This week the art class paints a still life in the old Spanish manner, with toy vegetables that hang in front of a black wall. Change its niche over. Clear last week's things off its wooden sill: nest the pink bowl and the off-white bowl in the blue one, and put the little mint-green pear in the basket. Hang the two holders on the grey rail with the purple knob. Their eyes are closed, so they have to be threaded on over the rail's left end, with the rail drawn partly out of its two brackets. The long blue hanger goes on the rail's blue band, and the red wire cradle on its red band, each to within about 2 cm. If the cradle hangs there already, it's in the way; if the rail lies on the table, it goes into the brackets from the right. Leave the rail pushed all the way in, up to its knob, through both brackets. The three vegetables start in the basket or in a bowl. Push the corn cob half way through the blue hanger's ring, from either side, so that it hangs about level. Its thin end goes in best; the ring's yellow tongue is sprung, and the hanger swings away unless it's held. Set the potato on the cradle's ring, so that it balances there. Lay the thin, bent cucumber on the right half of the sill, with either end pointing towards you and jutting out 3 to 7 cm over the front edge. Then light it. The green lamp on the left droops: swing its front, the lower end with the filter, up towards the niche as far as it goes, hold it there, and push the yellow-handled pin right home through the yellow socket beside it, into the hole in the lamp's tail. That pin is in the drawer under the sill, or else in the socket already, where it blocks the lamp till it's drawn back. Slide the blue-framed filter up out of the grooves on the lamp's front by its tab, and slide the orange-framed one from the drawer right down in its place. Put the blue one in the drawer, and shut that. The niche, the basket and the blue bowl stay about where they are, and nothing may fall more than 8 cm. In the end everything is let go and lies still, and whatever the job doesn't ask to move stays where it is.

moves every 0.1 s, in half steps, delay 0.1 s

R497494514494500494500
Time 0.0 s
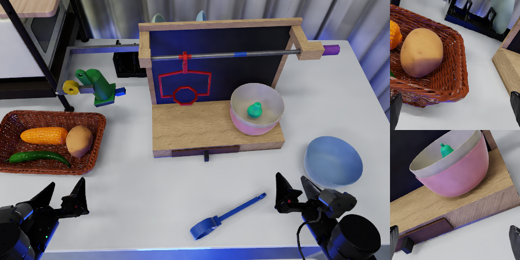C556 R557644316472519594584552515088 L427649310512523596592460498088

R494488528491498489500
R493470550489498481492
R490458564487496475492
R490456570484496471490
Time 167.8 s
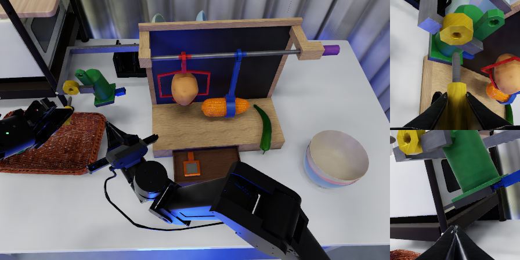C556 R448629340441476577574523563000 L438608330541548578571429507014

R452518507495494510500
R437512513497494516500
R425518516495492518500
R431522524493492514500
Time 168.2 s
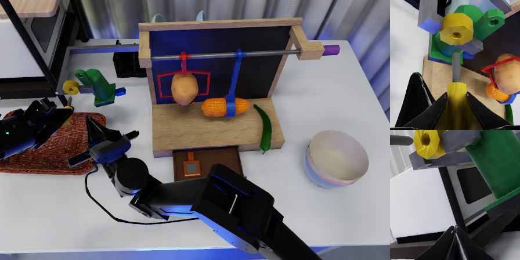C556 R436627343443467575567533566000 L438608330541548578571429507014

R440518529493494510500
R455520526496494504500
R468524530496496498500
R478524533496498494500
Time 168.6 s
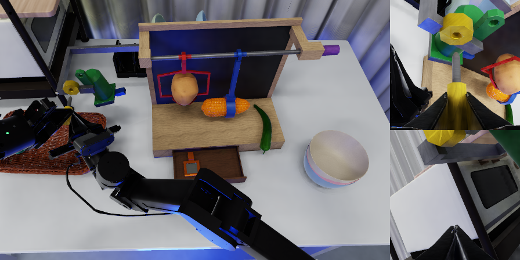C556 R426625347443462573561540568000 L438608330541548578571429507014

R482524531496498494500
R485526525496498494500
R485530517494498492500
R487530515494498492500
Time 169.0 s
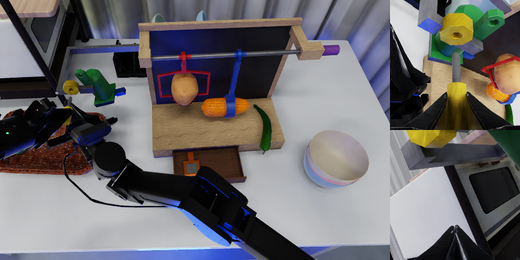C556 R423624352444461573561540568000 L438608330541548578571429507014

R487526515496498494500
R489526519496498494500
R489530519496498492500
R489530515496498492500
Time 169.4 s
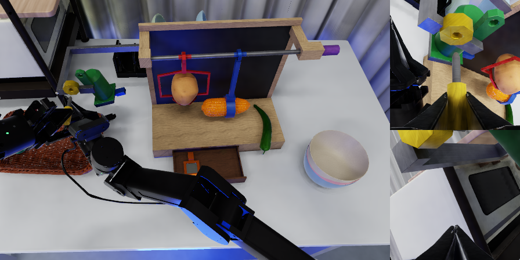C556 R422623354443462573561540568000 L438608330541548578571429507014

R492532508496498494500
R492532504496498494500
R492532504496500494500
R494530504496500494500
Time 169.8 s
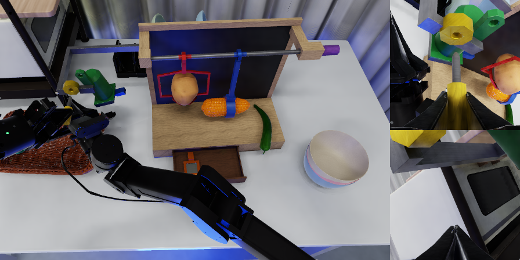C556 R422623355443462573561540568000 L438608330541548578571429507014

R494532502496500494500
R494532502496500494500
R494532504496500494500
R494532504496500494500
R494530502496500494500
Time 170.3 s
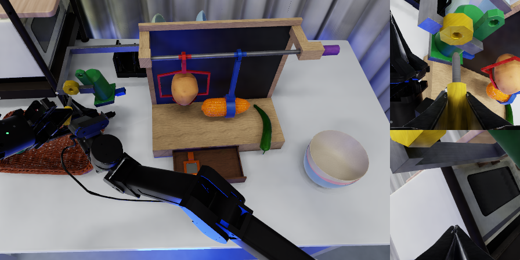C556 R422623355443461573561540568000 L438608330541548578571429507014

R496530502496498492500
R496530504496500492500
R494526502496498494500
R496518502
